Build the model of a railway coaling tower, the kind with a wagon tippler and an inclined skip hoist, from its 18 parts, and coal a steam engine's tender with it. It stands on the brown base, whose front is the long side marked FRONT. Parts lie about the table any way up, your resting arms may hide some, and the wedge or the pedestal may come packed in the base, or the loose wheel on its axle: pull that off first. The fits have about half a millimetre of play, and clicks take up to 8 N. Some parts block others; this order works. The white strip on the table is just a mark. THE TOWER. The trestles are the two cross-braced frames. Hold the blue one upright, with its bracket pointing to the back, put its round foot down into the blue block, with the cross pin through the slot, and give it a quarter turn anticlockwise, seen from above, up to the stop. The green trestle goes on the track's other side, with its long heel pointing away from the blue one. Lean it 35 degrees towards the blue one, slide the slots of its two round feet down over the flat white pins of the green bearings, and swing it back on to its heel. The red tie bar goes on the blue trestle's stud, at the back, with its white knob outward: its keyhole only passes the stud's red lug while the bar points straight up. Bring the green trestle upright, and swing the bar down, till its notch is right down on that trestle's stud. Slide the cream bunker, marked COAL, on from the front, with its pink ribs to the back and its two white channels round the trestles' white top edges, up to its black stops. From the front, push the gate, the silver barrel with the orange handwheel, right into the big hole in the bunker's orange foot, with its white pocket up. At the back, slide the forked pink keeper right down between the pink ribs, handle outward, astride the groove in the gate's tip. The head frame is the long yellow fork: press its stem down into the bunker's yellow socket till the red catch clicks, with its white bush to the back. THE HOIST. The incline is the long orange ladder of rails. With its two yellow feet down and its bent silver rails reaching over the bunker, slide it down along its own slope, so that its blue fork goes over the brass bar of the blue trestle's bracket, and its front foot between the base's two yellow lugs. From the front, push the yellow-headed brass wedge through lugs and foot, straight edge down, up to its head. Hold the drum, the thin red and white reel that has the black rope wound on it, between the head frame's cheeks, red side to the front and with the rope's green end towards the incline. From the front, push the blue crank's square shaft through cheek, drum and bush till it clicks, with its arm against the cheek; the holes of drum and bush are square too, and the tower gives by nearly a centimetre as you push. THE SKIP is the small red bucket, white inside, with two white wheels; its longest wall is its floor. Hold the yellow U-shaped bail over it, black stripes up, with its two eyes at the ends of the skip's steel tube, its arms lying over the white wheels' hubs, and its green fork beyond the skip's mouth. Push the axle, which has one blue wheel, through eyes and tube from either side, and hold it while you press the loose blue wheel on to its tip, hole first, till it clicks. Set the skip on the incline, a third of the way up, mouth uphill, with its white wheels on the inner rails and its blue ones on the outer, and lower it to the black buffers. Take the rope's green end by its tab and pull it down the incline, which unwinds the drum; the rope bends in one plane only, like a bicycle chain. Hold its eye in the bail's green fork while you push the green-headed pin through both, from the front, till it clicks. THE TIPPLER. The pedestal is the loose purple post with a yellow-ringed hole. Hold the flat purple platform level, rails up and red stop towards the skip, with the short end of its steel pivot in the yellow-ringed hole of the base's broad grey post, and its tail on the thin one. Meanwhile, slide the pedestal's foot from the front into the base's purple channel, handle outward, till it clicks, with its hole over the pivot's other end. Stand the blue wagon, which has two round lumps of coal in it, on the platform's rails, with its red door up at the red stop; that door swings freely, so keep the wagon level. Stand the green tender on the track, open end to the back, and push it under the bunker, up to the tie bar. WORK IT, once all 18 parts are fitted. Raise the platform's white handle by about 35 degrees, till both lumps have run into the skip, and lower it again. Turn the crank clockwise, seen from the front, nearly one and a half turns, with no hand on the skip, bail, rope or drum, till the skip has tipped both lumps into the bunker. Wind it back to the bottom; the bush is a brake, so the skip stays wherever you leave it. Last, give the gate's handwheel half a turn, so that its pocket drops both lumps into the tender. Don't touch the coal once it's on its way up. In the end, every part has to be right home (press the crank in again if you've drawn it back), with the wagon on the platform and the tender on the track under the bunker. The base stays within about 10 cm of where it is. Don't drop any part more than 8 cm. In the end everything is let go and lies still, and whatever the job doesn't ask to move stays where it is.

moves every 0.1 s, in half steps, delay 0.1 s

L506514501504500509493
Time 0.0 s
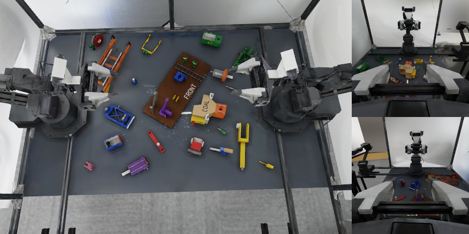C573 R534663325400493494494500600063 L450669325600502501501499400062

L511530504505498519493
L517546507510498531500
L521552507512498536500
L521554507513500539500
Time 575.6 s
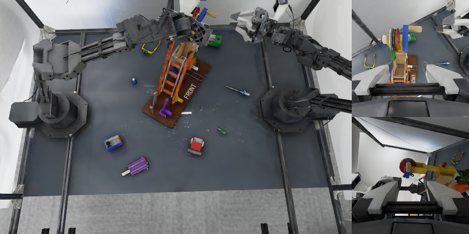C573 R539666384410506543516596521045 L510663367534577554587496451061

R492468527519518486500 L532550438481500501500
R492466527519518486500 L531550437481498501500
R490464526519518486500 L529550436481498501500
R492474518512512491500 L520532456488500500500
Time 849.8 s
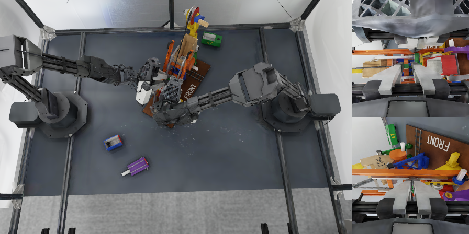C573 R494714348527555579473583451000 L488710352587547517466580450017

R504486477 L503494504
R504486477 L503496502
R502486480 L503496502
R500486484 L502496501
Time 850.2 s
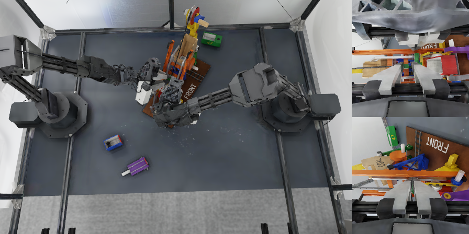C573 R495714347527555579474583451000 L488710352587547517466580450017

R501486487 L502496501
R501486487502496505500 L502496501
R500486488 L502494501
R501490494 L502496501
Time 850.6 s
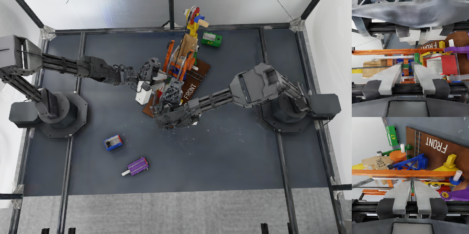C573 R495713345526555579473583451000 L488710352587547517466580450017

R499492497 L502496501
R500496500
hold
hold
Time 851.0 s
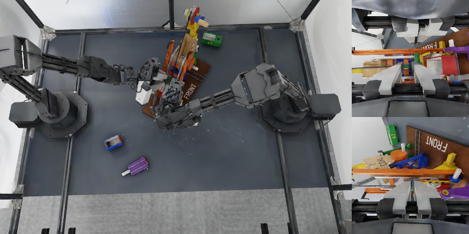C573 R495712345525555580473583451000 L488710352586547517466580450017

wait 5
L489494499
L481488496
L456486501497496505500
L435490505494492510500
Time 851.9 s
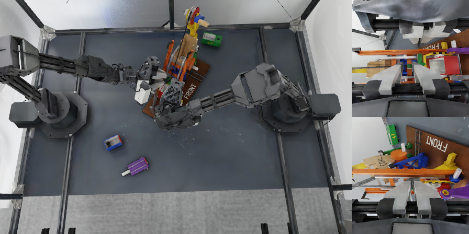C573 R495712345525555580472583451000 L486707352587546517467581451017

R498494492 L431506521491482520488
R495488481 L436522533486476529488
R491478467 L439534532479474534495
R487474454 L440532526477474533500
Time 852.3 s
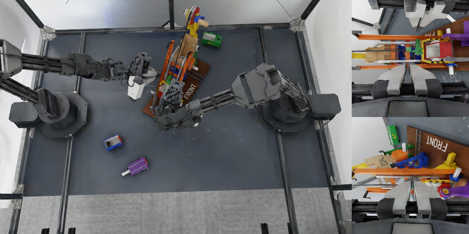C573 R495710343525555580471583452000 L476708356577559523463572441001

R499486444494498503500 L443524516475476532505
R510500441488498505500 L447518509474478529505
R525508434482498511532 L455516498476484526505
R537508429478498515532 L463514488477488521505
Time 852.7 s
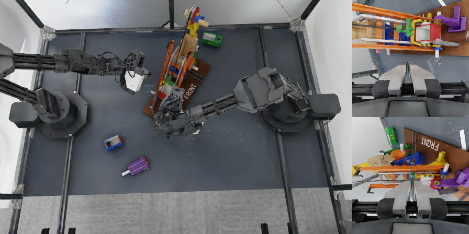C573 R496708333522560577469579447009 L466711358562575522460555426000

R543510428478498515522 L468512484476490519505
R529508452485498510500 L480508491484494512505
R528522454481502514500 L479514479481494514505
R531536449474506522500 L477518464471494518505
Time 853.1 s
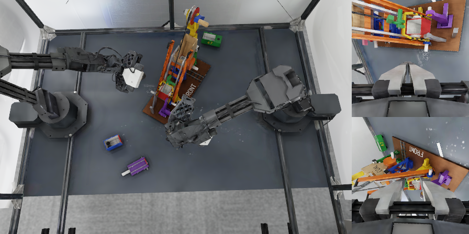C573 R501709324516569571463570439031 L462713355555582516460543419000

R531544444470510525500 L478528444464494523505
R528548442467512525500 L483538431463494525505
R518544455471512523500 L495552426470496525505
R511540467476512519500 L503562426477496521500
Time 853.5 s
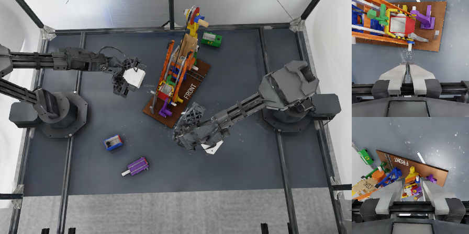C573 R506716314506583555447549431031 L459718345543590500460519410001

R510538474480514516500 L505566429480496519500
R507542472476518519500 L508570440487498516500
R506546469474520522500 L510574449489498515500
R504544468471522523500 L510564466494498510500
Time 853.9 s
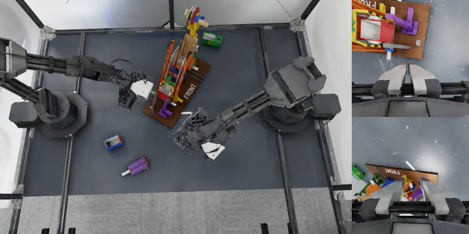C573 R507722310499590543434532432031 L461729335535593493461507408001

R504544468469524522500 L508550482497500505500
R504540468470526520500 L504530493
R502538471471528518500 L498518495
R505536471471530518500 L496510495
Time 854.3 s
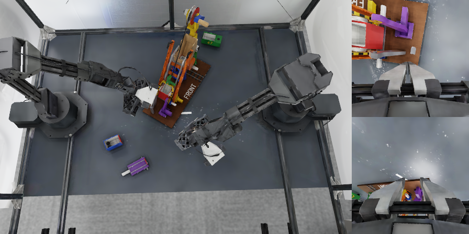C573 R508728304491596528422511439031 L462734333534594492462506408001

R504532472470530517500 L496510495
R503530474470532517500 L494510494
R501526478470532517500 L494510494
R501524482471534516500 L496508495
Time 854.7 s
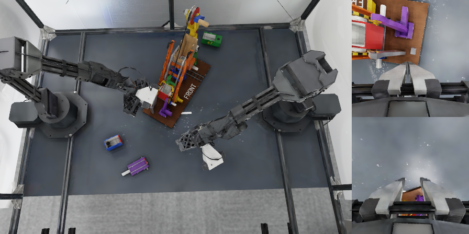C573 R509732299483598514412491453031 L462734333534594492462506408001

R501522482472534514500 L496506495
R502520485470536513500 L497504498
R502518485470536513500
R500516488470536513500
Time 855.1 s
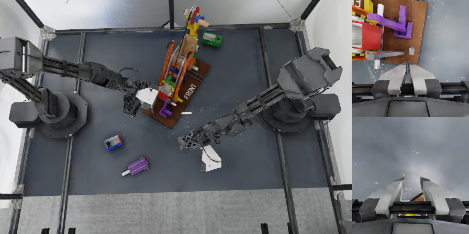C573 R509734295475597501407476474031 L462735333533594491461505408001

R500514488470536513500
R500512491471536511500
R498510492471536511500
R497508496471538511500
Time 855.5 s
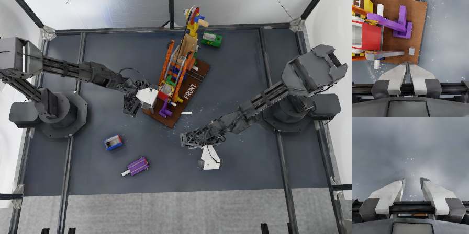C573 R510735292466594491406465497031 L462735333533594491461505408001

R497506498471538511500
R497504501469538510500
R496504503469538510500
R496502507469538510500
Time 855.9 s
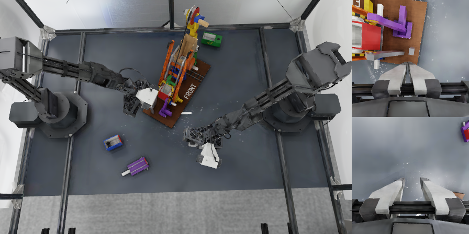C573 R510734291456588483411460523031 L462735333533594491461505408001

R497502510471538511500
R499500511471538511500
R499500511471534511500
R497498514470530508500
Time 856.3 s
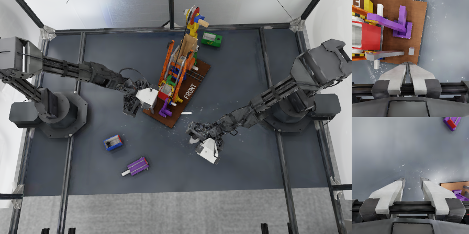C573 R510733292446581479422461549031 L462735333533594491461505408001

R496502516479520504500
R496506511490512501500
R496510507497506498500
R497510505497506498500
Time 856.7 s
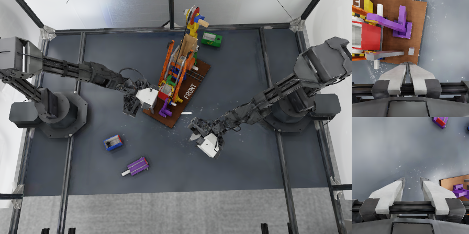C573 R510732293442578477427462556031 L462735333533594491461505408001

R497510505497506498500
R497510505497506498500
R499512506497506496500
R501510503
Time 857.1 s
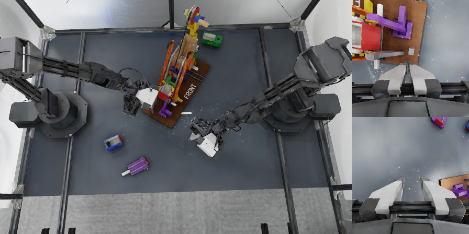C573 R509732294441578477428463558031 L462735333533594491461505408001

R502510501
R500506500
R500504500
hold
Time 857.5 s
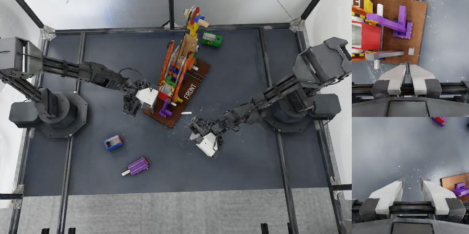C573 R510733294442578477428464559031 L462735333533594491461505408001

hold
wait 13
R490496497495506504500
R482492495489514508500
R472486489479522509500
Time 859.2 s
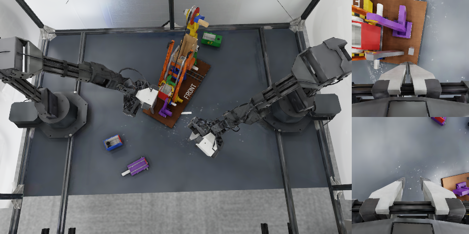C573 R509733293441577476430465562031 L462735333533594491461505408001

R466482483473528512500
R462478481470532513500
R463478484467534514500
R466478488470532513500
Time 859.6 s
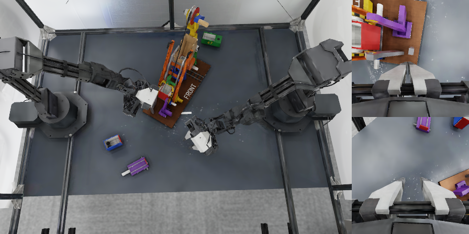C573 R502730292431569476446473580031 L462735333533594491461505408001

R465478492473532515500
R467478502476534514500
R468478507478534515500
R471482516481536514500
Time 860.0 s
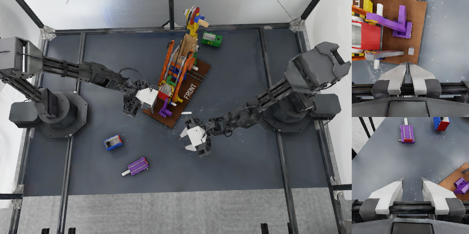C573 R496727293422560482467484593031 L462735333533594491461505408001

R473484519482538513500
R478486527484538512500
R482490531487540511500
R488492537490540510500
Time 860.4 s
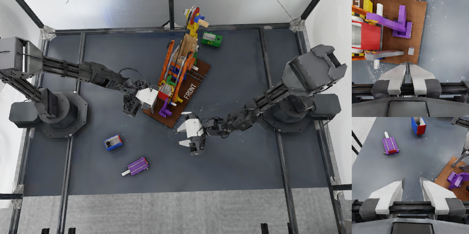C573 R492725299415553497492493599031 L462735333533594491461505408001

R494498540491540509500
R500500541493540508500
R504502546494542506500
R513504546496542503500
